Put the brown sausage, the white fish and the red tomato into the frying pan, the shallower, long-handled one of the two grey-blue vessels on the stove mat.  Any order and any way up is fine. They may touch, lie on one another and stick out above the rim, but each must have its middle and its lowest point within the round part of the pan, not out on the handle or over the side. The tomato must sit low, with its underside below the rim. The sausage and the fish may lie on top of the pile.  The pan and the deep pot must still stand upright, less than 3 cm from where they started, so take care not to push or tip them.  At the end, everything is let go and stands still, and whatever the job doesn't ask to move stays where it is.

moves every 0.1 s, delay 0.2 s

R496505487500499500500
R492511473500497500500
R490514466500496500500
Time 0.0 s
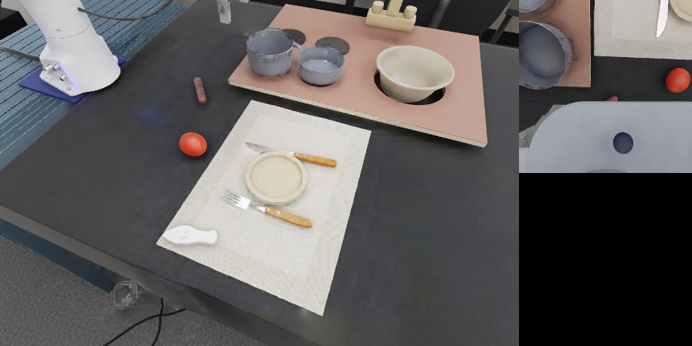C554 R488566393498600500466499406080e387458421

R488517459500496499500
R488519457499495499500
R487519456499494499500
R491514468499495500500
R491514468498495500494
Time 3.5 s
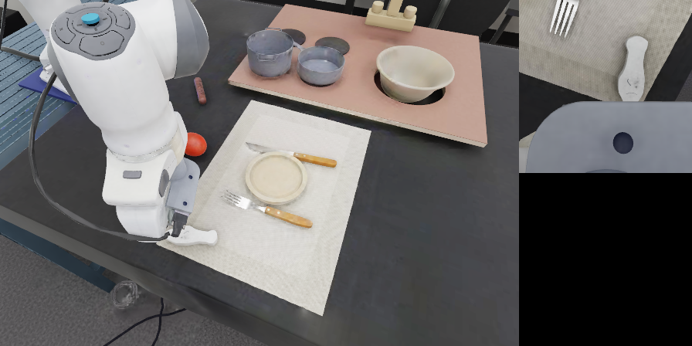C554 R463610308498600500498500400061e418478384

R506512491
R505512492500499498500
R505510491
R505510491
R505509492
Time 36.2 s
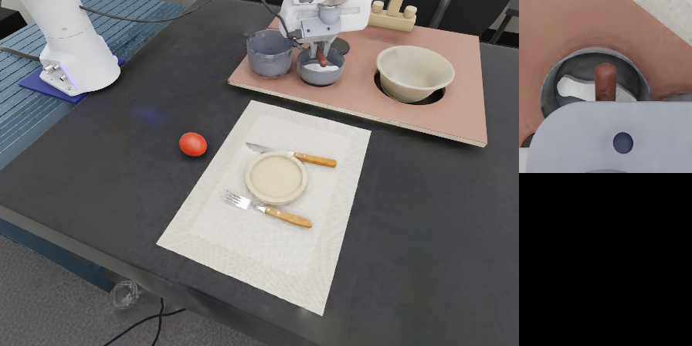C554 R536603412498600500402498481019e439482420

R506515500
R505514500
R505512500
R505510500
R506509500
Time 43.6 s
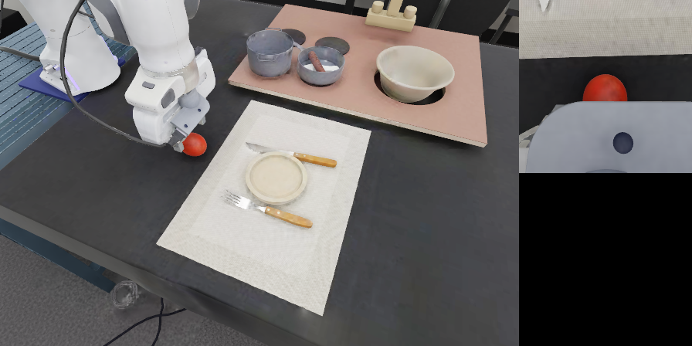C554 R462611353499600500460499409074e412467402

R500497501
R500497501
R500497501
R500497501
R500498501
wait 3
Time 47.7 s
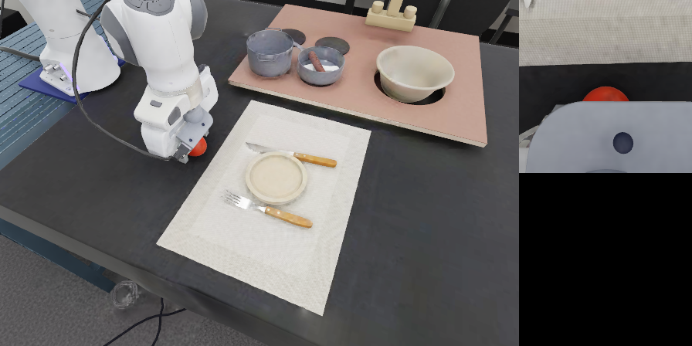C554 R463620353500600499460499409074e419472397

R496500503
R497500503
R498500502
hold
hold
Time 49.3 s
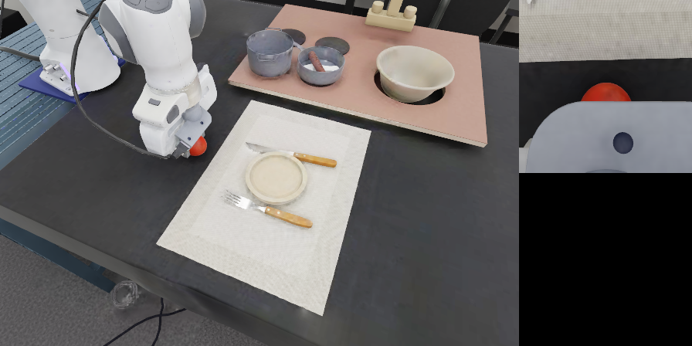C554 R462620354500600500460500409050e417470398

R530463520
R536466525499502500490
R528478519
R529484517498502502490
R531486515498502502490
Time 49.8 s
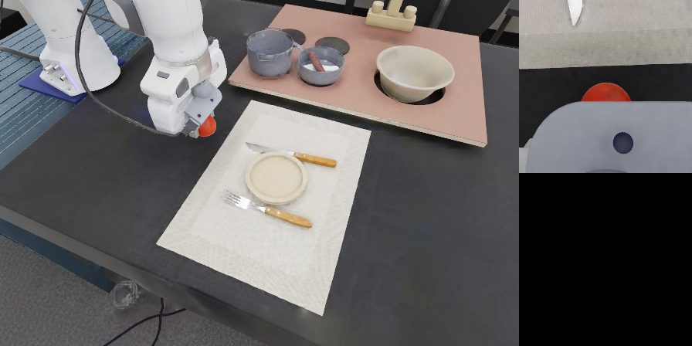C554 R471607361501600502458502409050e412466405

R537486517498502502490
R532489513498501502490
R535488515498501501490
R536488516497502501490
R541487520497502501490
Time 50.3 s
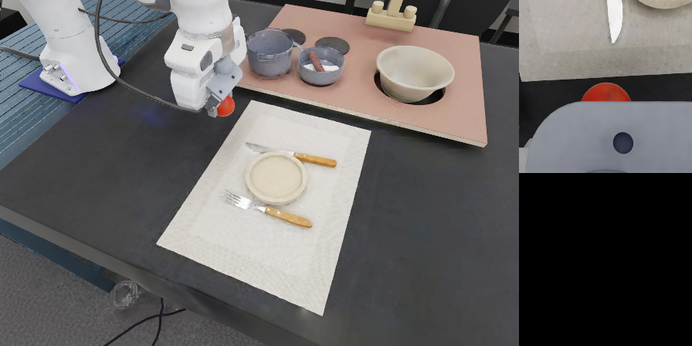C554 R479603368501600502456502410050e411465409

R534489516497502502490
R536490517498501502490
R538490517498501502490
R542490519498502501490
R536494515497502501490
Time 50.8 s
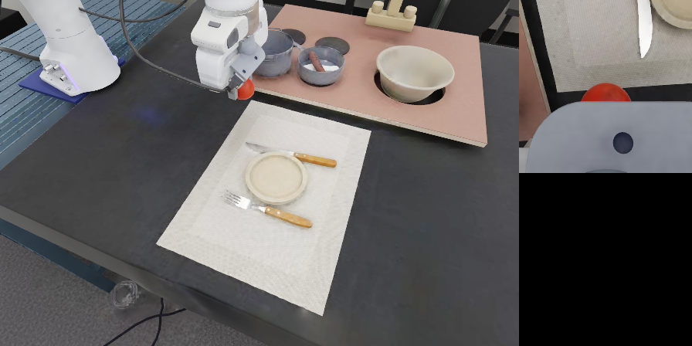C554 R491597377501600502454502411050e412465411

R538496517497502502490
R540499517497502502490
R545499520497502502490
R540503514497501502490
R542505515497501502490
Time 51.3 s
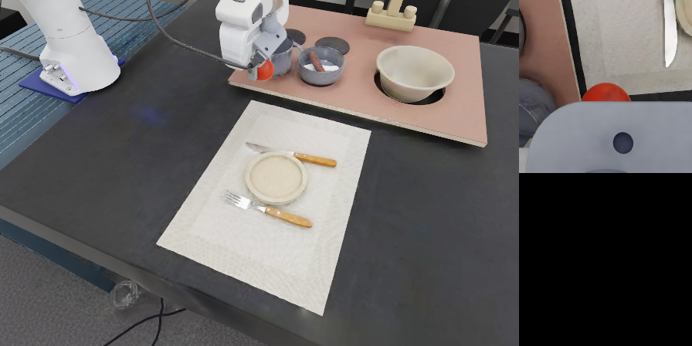C554 R502592385502600503452503412050e414465414

R544506516497502502490
R548505519496502502490
R541507515496502502490
R543508516496502502490
R544509517497502502490
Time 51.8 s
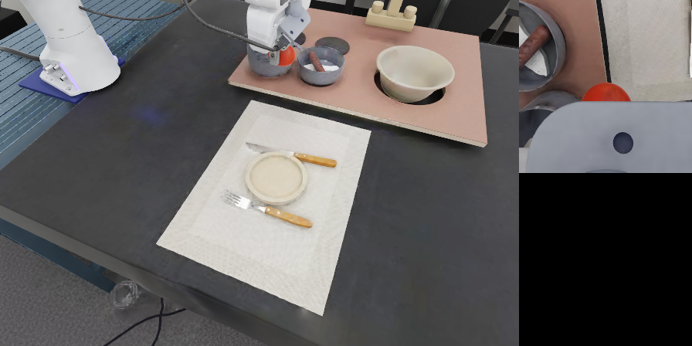C554 R514589394502600503451503413050e419467415

R549509519497502502490
R542510515497502502490
R544513517496502502490
R544516517496502502490
R544517517496502502490
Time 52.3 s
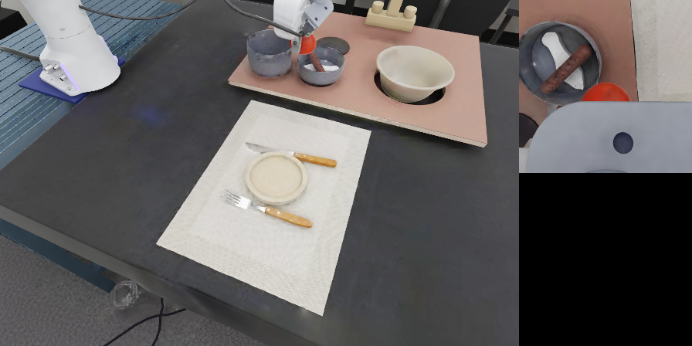C554 R524588401501600503450503414050e425471417

R542517516496502502490
R533516509496502502490
R529518506496502501490
R525518504496501501490
R523518504496501501490
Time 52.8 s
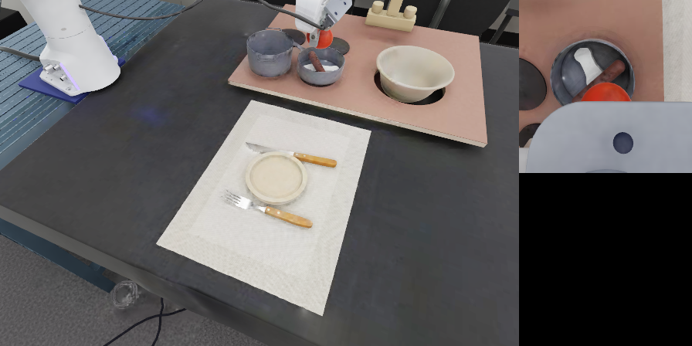C554 R535589409501600503448503415050e432476419

R522518504496501501490
R521517504496501501490
R520517503496501502490
R519517503496501502490
R519517503496501501490
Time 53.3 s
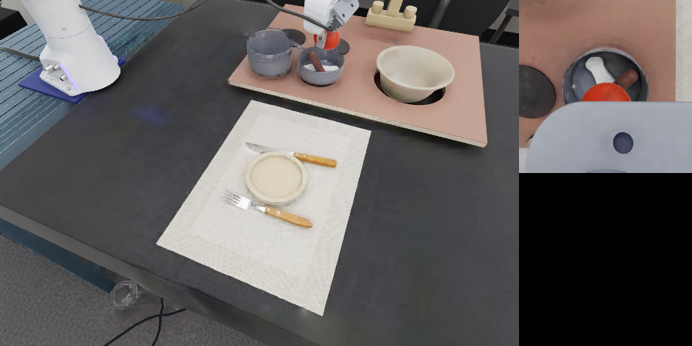C554 R539591411501600503448503415050e435478419

R518516502496501501490
R515515501496501501490
R513514500496501501490
R511513499496501501490
R511513498496501501490
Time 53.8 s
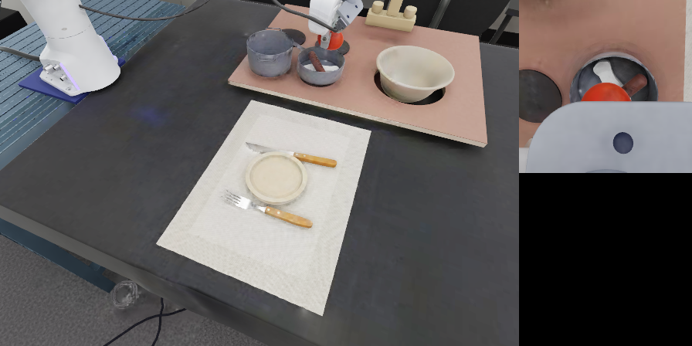C554 R542593412500600503448503415050e438481420

R510512498496501501490
R510512498496501501490
R509512499497501501490
R507510500
R504505500
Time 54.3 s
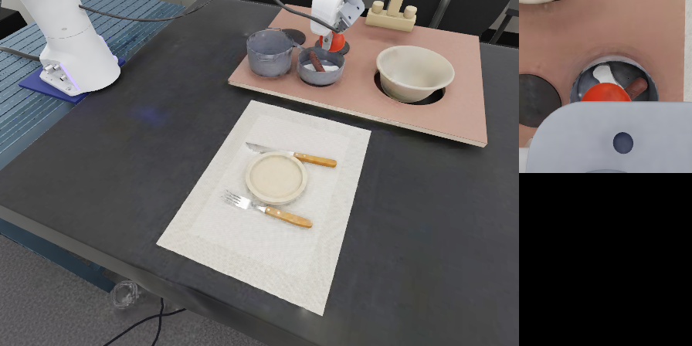C554 R543594412500600501447501415050e439482420

R502501499
R500497499
R498496499
R497496499
R496497499
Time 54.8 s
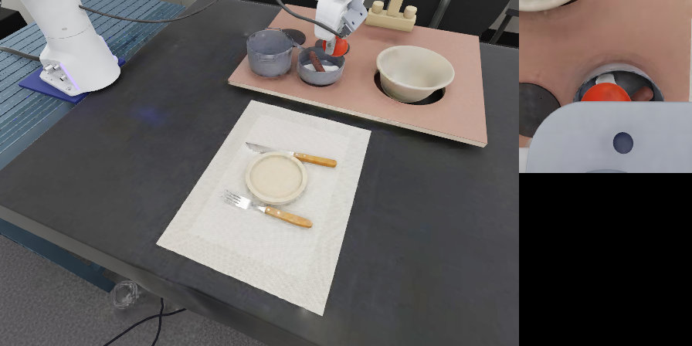C554 R545596412499600500447500415050e441484420

R496497499
R496497500
R496498500
R496498499
R496499499
R496500500
R497501500
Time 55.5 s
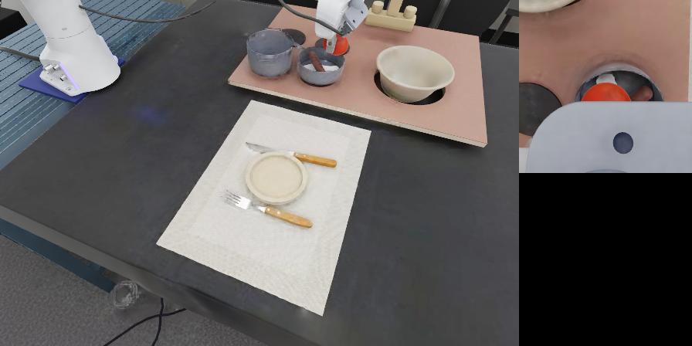C554 R545596412499600500447500415050e441484420

R498501500
hold
R501506499
R502510499
R502513499
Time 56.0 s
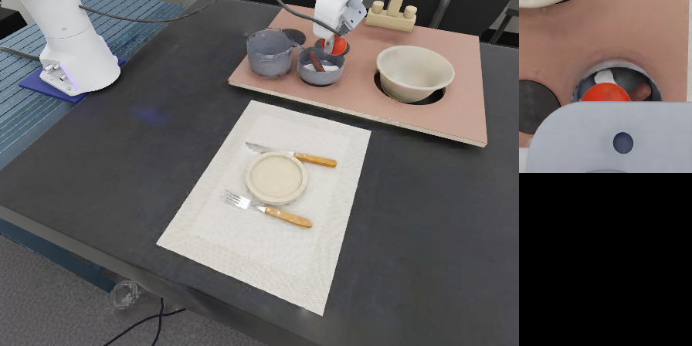C554 R544596412499600500447499415050e441484420

R504515499
R506516499
R507514499
R507515499
R506516499
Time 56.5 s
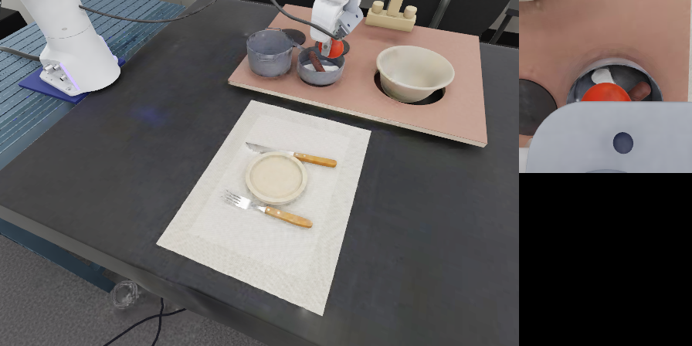C554 R543598412498600500447499415050e441484420

R506516499
R506513499
R506511500
R507508500
R507507499
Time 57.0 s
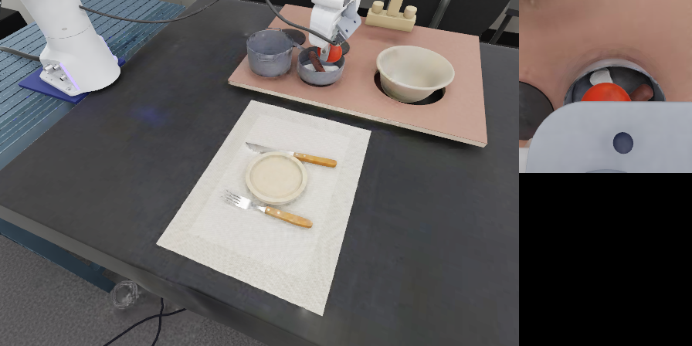C554 R542601412498600500447499415050e442485420

R507507500500500499514
R507507500500500499512
R507507500500500499509
R506506500
R506503500
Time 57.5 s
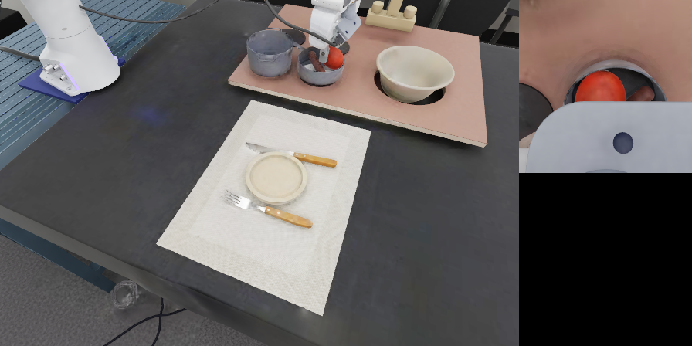C554 R543602412499600500447499415061e442485420

R505501500
R504499500
R503498500
hold
hold
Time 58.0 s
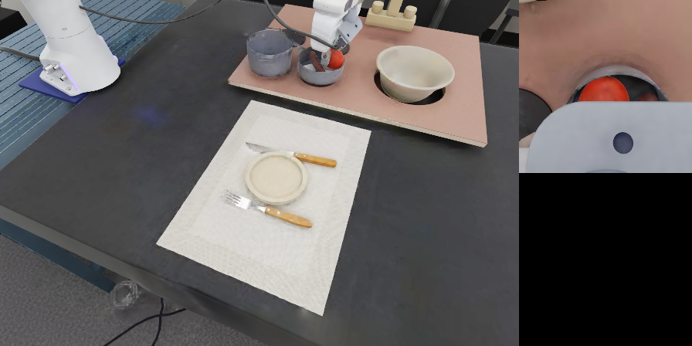C554 R544603412500600500447500415061e443486420

R498500500
R497500500
R498500500
hold
hold
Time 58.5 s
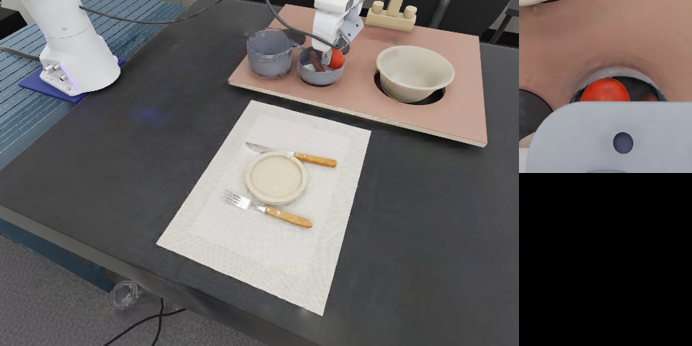C554 R544603412500600500447500415061e443487420

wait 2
R500481500
R500463501
R492442501
R483426502
R466428503
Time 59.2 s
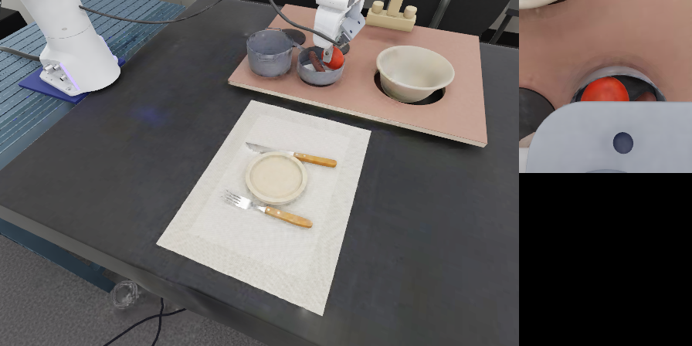C554 R545597412499600500447499415061e440484420

R452437504
R454461504
R463482503
R475496502
R484503501
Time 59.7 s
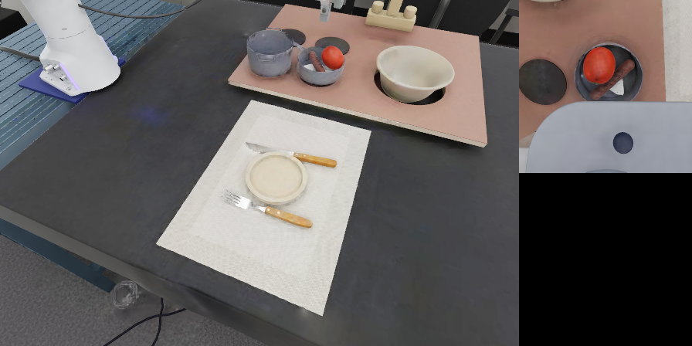C554 R537575413499600501447500415061e430474420

R490504501
R492502500
R494500500
R495498501
R496496501
